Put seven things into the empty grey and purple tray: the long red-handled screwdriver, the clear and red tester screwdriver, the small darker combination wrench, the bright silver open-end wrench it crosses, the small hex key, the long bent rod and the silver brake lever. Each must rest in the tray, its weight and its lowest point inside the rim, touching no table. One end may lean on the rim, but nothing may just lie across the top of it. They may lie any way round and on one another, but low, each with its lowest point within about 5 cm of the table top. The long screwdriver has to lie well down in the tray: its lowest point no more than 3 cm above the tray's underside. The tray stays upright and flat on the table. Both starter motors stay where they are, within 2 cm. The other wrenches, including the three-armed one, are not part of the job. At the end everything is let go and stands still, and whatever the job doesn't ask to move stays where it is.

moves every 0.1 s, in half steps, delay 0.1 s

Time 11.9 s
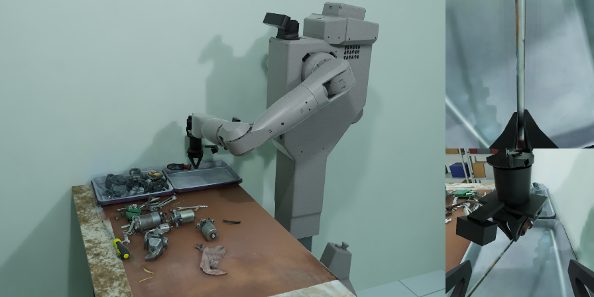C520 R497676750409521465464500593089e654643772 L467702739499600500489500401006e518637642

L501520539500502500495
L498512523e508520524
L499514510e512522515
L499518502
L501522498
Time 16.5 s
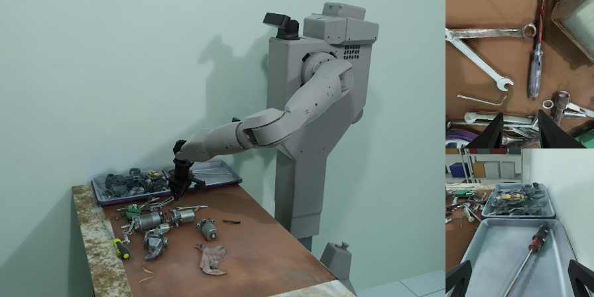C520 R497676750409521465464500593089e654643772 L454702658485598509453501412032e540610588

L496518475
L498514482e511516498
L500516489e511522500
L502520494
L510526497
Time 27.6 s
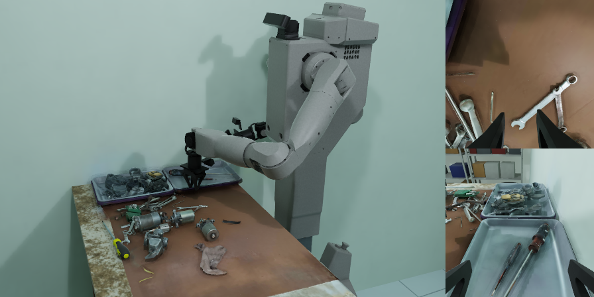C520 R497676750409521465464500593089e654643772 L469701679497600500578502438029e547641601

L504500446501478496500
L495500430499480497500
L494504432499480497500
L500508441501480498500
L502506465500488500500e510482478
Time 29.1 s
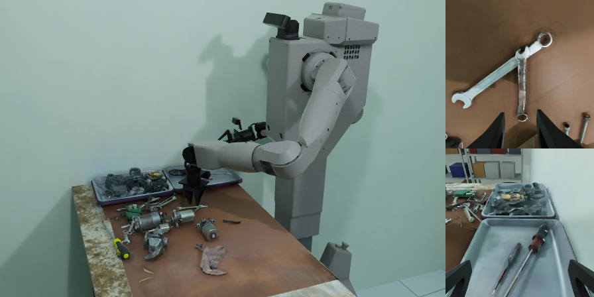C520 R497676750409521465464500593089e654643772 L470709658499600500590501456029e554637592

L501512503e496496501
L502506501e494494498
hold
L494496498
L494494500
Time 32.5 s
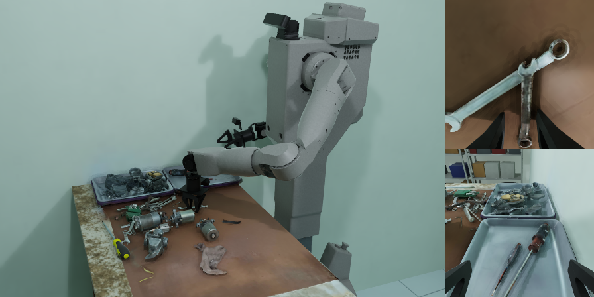C520 R497676750409521465464500593089e654643772 L470716659499600500590500457028e554639594

L500500500500500500492
L499500502502500501492
L497500501502500501492
L497500501502500501492
L497500501499500502493
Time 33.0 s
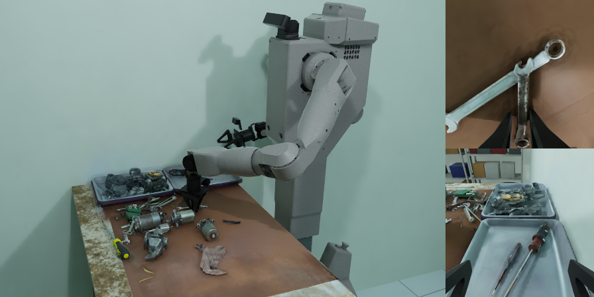C520 R497676750409521465464500593089e654643772 L470716658500600500590500457014e554639594

L497500501499500502494
L497500501500500500495
L499500502500502500495
L499498502500500500495
L500482500500500500495
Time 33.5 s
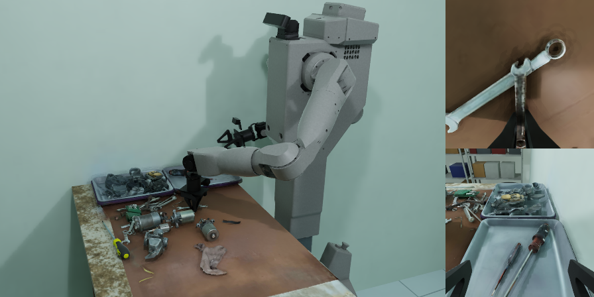C520 R497676750409521465464500593089e654643772 L470716658500600500590500457007e554639594

L500464500500500500506
L497438503
L497420509
L485428531499504502500
L477446553499508502500
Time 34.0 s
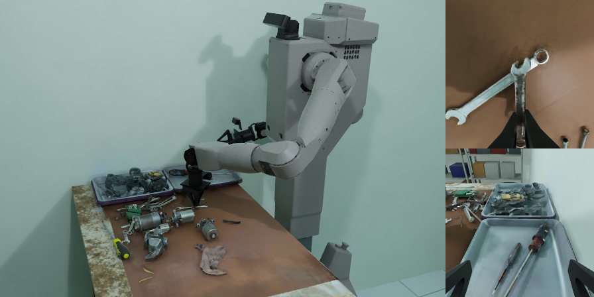C520 R497676750409521465464500593089e654643772 L471707662500600500589500455007e552637594

L481462570500510500500
L484474579500520500500
L488486576498526499500
L488490568498526499500
L483488566498528499500e449484537
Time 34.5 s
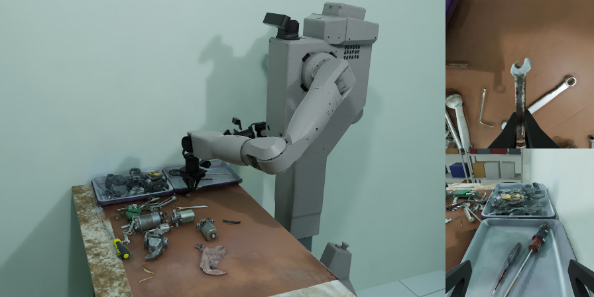C520 R497676750409521465464500593089e654643772 L468704681500600501581501441007e542636602

L480484567498532499500e443478539
L477478551499524502500
L477478558501526503500
L482486563500532500500
L486488546498524499500
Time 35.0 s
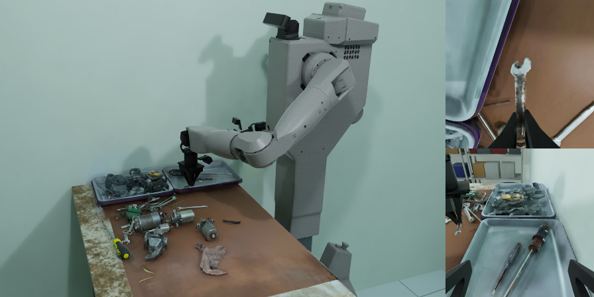C520 R497676750409521465464500593089e654643772 L464703695500600501563501422007e532635611

L487486555498524499500
L483486564497530501500
L483488549497524501500
L484486558499524502500
L482488562500526500500
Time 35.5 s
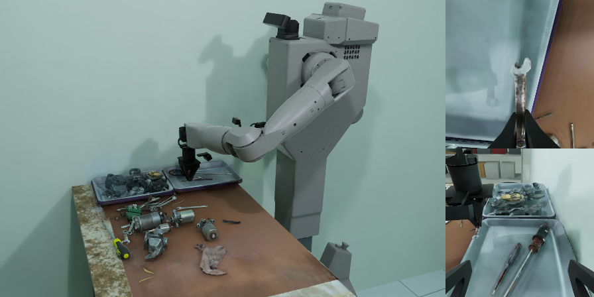C520 R497676750409521465464500593089e654643772 L462703710500600502543501410007e524634623

L482490557497524501500
L482500562497520501500
L485512554497516501500e486518557
L488516547497512501500e494524551
L495516538500508500500
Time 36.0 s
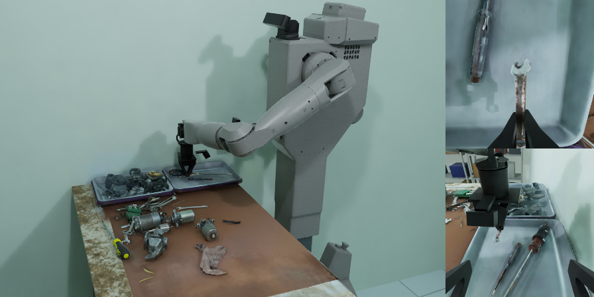C520 R497676750409521465464500593089e654643772 L458705724499600501527501404007e519635634

L498510518
L495510502
L494512494
L494514494e509520510
L495510496e511522510
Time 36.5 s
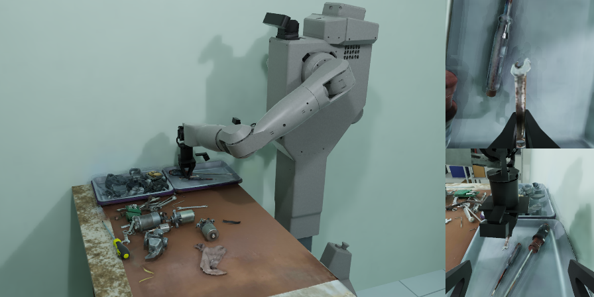C520 R497676750409521465464500593089e654643772 L457710726499600501526501403007e520639639

L503512499
L501508498
L495506496
L491504495
L493498495
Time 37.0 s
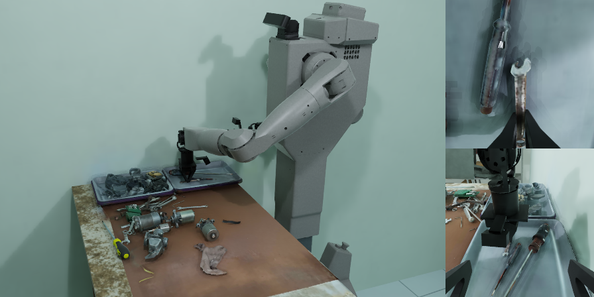C520 R497676750409521465464500593089e654643772 L458715727500600501526501404007e522642640

L495494496e502506505
L495492496e503506503
L499494496
L498492495
L496490494
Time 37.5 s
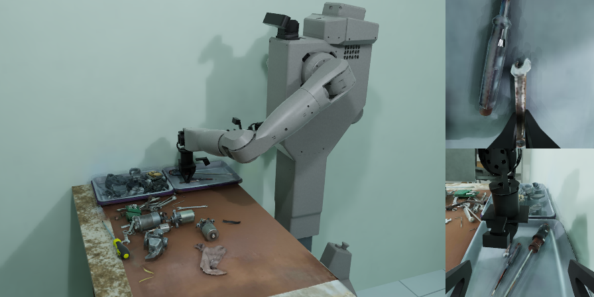C520 R497676750409521465464500593089e654643772 L458715727500600501526501403007e522643641

L495492496
L497494497
hold
hold
hold
L500488500498502499525
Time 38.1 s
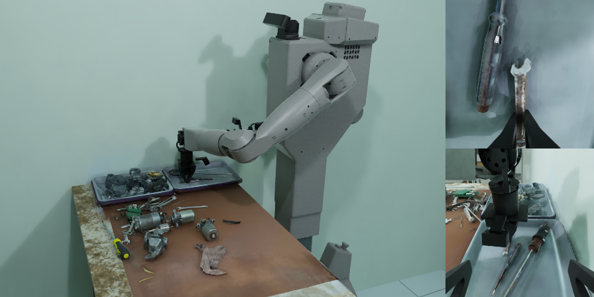C520 R497676750409521465464500593089e654643772 L458715726500600500526500403007e522643640

L500476500500502500525
L499456496500500500516
L500438489
L500448460
L502466435501500503500
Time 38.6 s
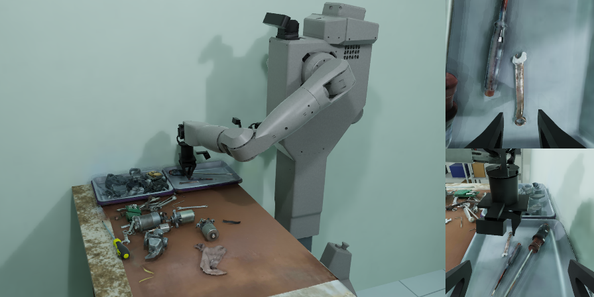C520 R497676750409521465464500593089e654643772 L459704725500600501524501403031e522640636

L507482428
L507494422498500499500e513476434
L510500425499502497500e515474435
L511500423500504500500
L504496448
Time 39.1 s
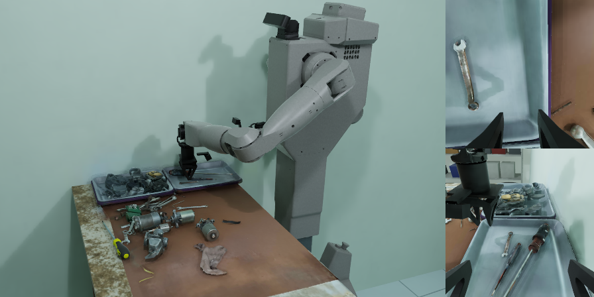C520 R497676750409521465464500593089e654643772 L461702708501600500523500403031e525636622

L505498444
L508498437500502500500
L509496427500504500500
L504500440
L504500442
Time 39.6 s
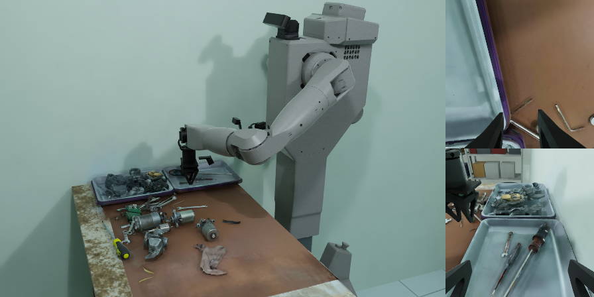C520 R497676750409521465464500593089e654643772 L463702692501600499521499402031e531633611

L507498439502502501500
L510498429502504501500
L504498440
L503502439
L506504441500502500500
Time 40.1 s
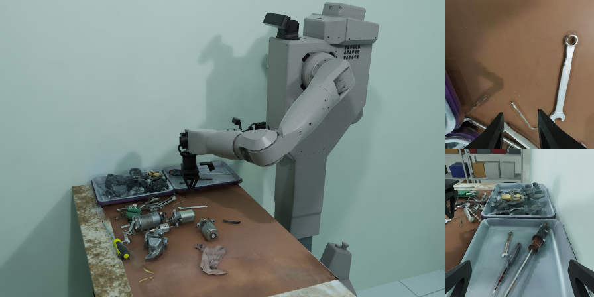C520 R497676750409521465464500593089e654643772 L465702679501600500520500402031e538631601

L508506441
L505506451e528502476
L504514465e522508485
L502520475
L509526480
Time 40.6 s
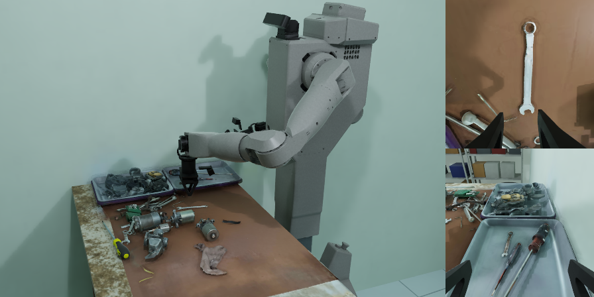C520 R497676750409521465464500593089e654643772 L464702669499600500519501402031e543630596

L510524483
L507520487
L502518494
L502520501
L504522501
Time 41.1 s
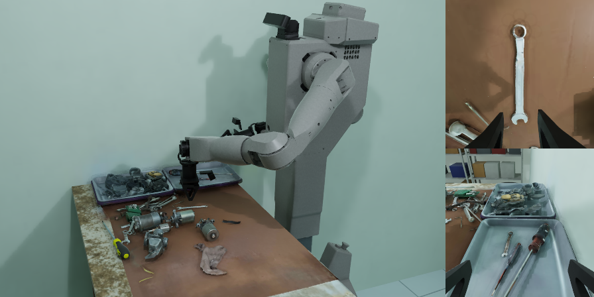C520 R497676750409521465464500593089e654643772 L465706666499600500519500402031e545631595

L506522502
L503518503
L504512501
L502506501
L502504501
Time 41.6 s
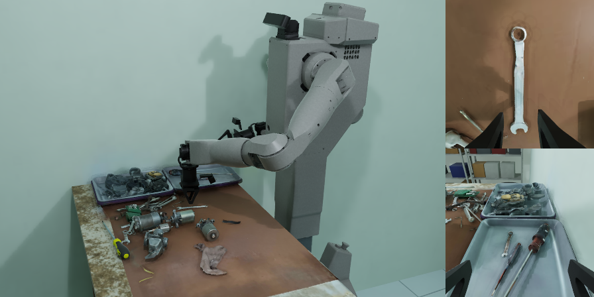C520 R497676750409521465464500593089e654643772 L465709666500600500519500402031e545632596

L502504501
L502504501
L502504501
L502504501
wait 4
L503510503
L504520506
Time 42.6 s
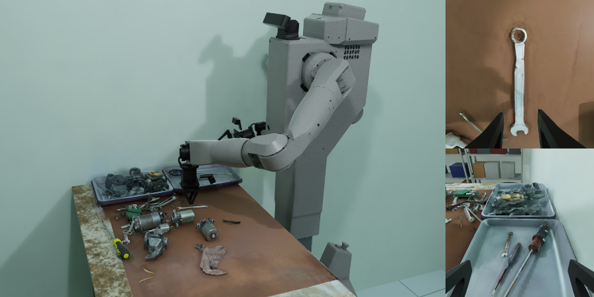C520 R497676750409521465464500593089e654643772 L465710667499600500519500402031e545633596

L505518504500502500500
L503516503
L500512500
L498510499
L500510500
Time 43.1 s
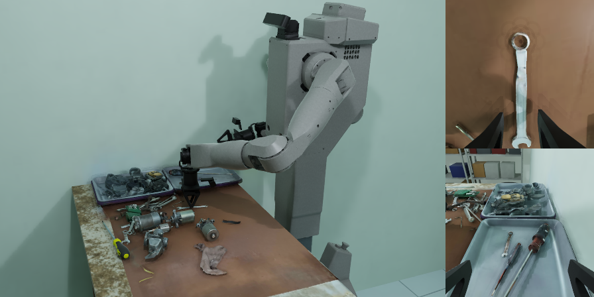C520 R497676750409521465464500593089e654643772 L466714667499600500518500402031e545634597

L500512500
L500510500
L500508500
L500506500
L500506500
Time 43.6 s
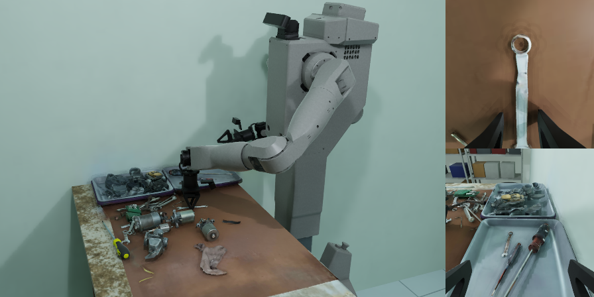C520 R497676750409521465464500593089e654643772 L466716667499600500518500402031e545635597

L500504500
L500504500
L500504500
L500504500
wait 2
L500504500
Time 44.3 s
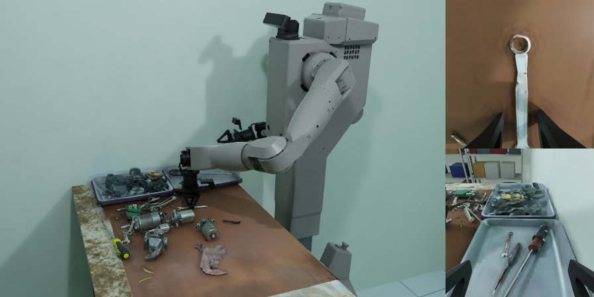C520 R497676750409521465464500593089e654643772 L466716667500600500517500401032e545635598

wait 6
L500502500500498500495
L500500500500498500495
L502500501500498500490
L501500503502500501490
L501500503502500501490
L501500503500500500491
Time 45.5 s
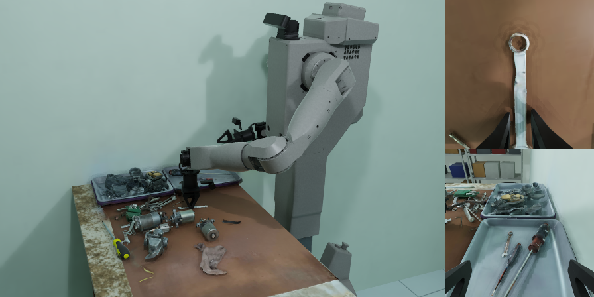C520 R497676750409521465464500593089e654643772 L466716667499600500517500401016e545635598

L501500503500500500492
L503500503501500498494
L502500501501500498495
L502500501500500500495
L502484501500500500495
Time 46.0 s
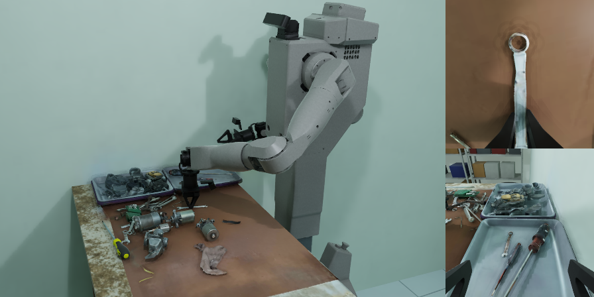C520 R497676750409521465464500593089e654643772 L466716667499600500517500401010e545635597

L500468500500500500505
L499446504
L494428504
L488432528
L482446551
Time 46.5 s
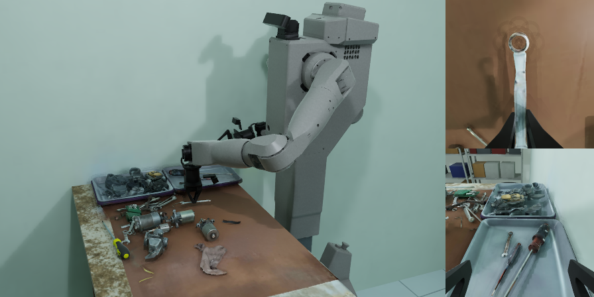C520 R497676750409521465464500593089e654643772 L468708669501600500518500402010e543633598

L489464562
L494474576
L496486577502504501500
L493490578
L494494551
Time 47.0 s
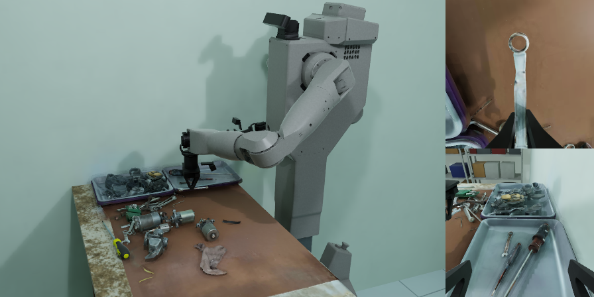C520 R497676750409521465465500593089e654643772 L466702687500600501516501401010e536633604

L495496549500502500500
L495496556498502499500
L495498568
L498494559
L499494557502504501500
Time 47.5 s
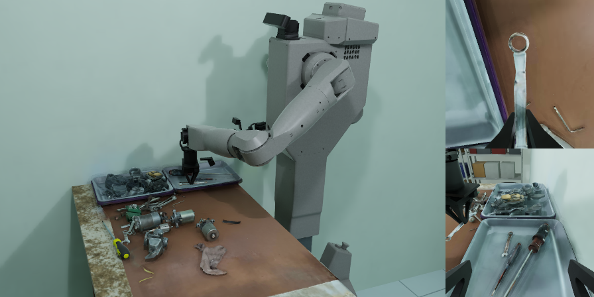C520 R497676750409521465465500593089e654643772 L465702701500600500515500401010e530635614

L494496557
L493498568497502501500
L498496554
L500508549
L495522538
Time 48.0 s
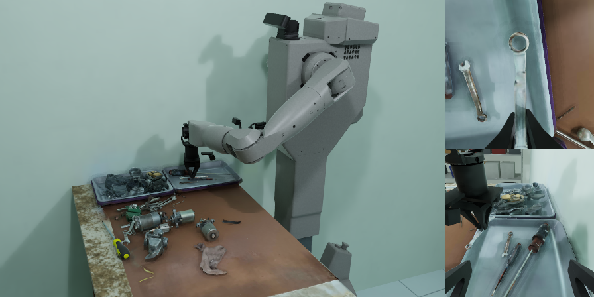C520 R497676750409521465465500593089e654643772 L465702715500600501512501401010e525638625

L494530534
L499524533
L498508525
L494508511
L493512502
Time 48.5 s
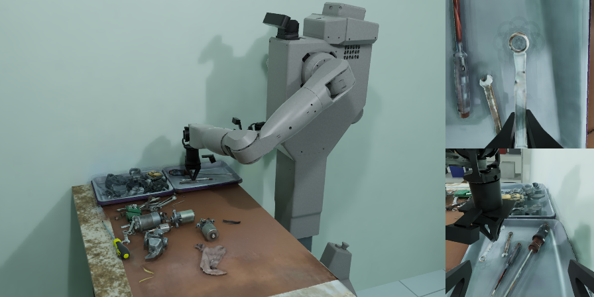C520 R497676750409521465465500593089e654643772 L465709721500600501513501401010e524641631

L493516495
L497516497
L498514499e511518506
L496512499e513518507
L499512502
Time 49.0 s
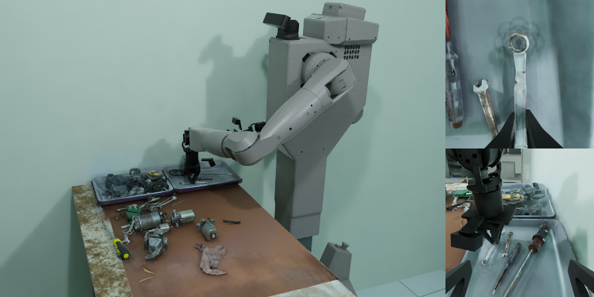C520 R497676750409521465465500593089e654643772 L465714720500600500514500401010e525642632

L497506501
L496500501
L496496501
L492494497
L492494497
L494494498
L496496499
L496498499
hold
L498488499500502500514
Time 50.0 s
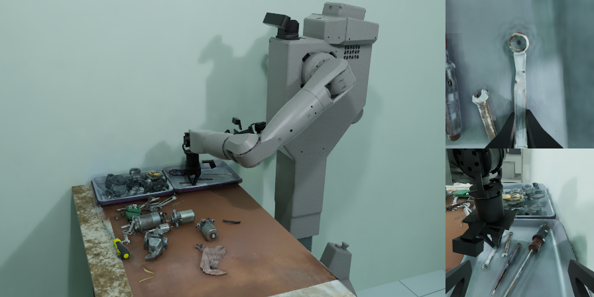C520 R497676750409521465465500593089e654643772 L465715720500600499514499401010e526644633

L498476499500502500509
L498458495500496500505
L494440494502492501500
L480446474502478501500
L470460453500466500500
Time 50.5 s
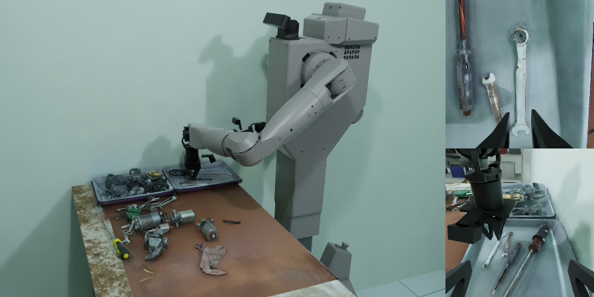C520 R497676750409521465465500593089e654643772 L464705720500600501519501402019e525642630

L469480444498462499500
L471494443498462499500e498476470
L473500450498462499500e497476473
L469496451498462499500
L468496453500462500500
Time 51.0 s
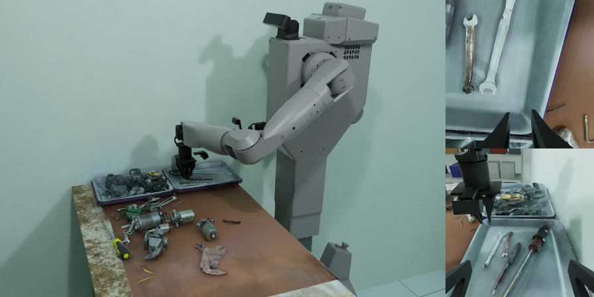C520 R497676750409521465465500593089e654643772 L456702707500600500551500414019e525638625

L474500455500462500500
L476502453498462499500e502488482
L478506454499462497500e500486483
L473502452501462498500
L468500448500462500500
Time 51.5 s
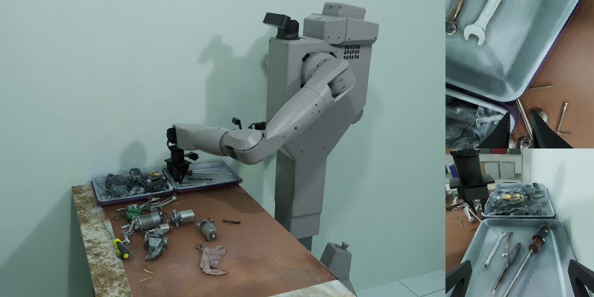C520 R497676750409521465465500593089e654643772 L449702697500600500576499435019e526637622

L464502445500462500500
L469510449500466500500
L479510463500478500500
L488516474501488498500e498490493
L492524480501494498500e498492495
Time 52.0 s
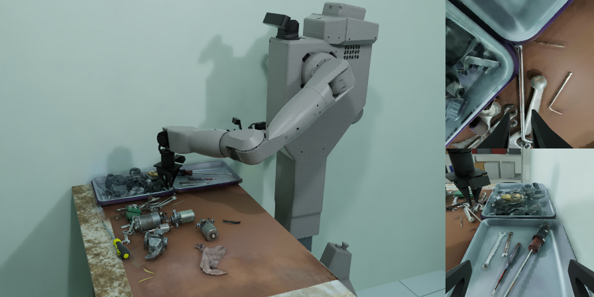C520 R497676750409521465465500593089e654643772 L441703686499600500590501455019e527636620

L490524480500496500500
L490512486
L496512494
L500514500
L500516500
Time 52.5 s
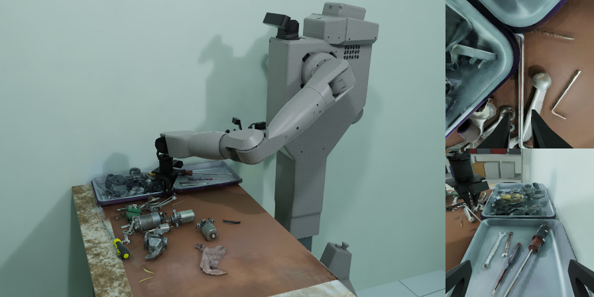C520 R497676750409521465465500593089e654643772 L440707682499600500591501458019e527636620

L502518501
L503518503
L503518503
L503512503
L504506501
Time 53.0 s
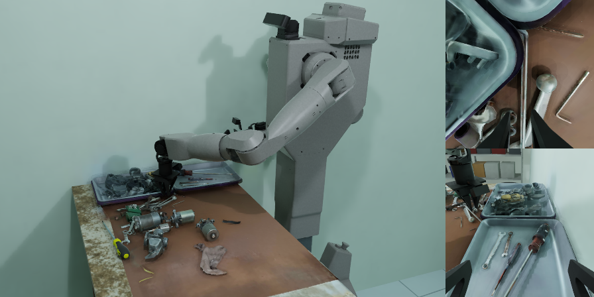C520 R497676750409521465465500593089e654643772 L439710682499600500591501458019e527637621

L504502501
L503502503
L502504501
L502504501
L503502503
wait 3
L503508503
L505516504
L505514504
L504512501
L499510497
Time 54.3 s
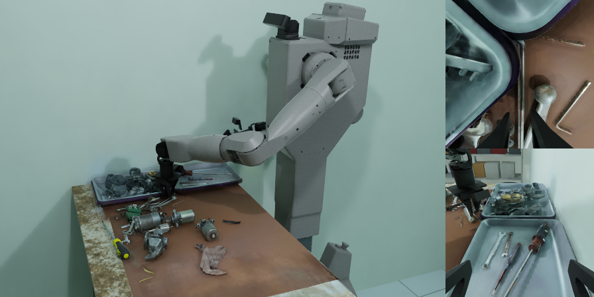C520 R497676750409521465465500593089e654643772 L441712683499600500590501457019e527638621

L496512499
L498514499
L502514501
L502512501
L499508497
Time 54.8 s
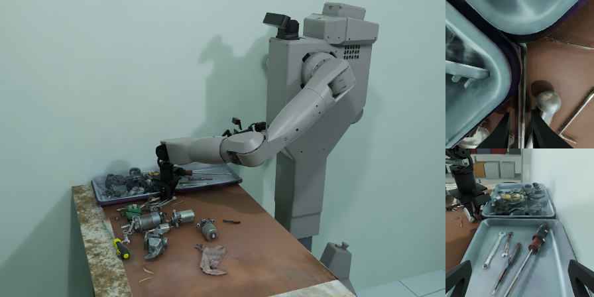C520 R497676750409521465465500593089e654643772 L440715683499600500591501458019e528639622

hold
hold
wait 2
L500498500500502500495
L500500500500502500495
L500500500500500500493
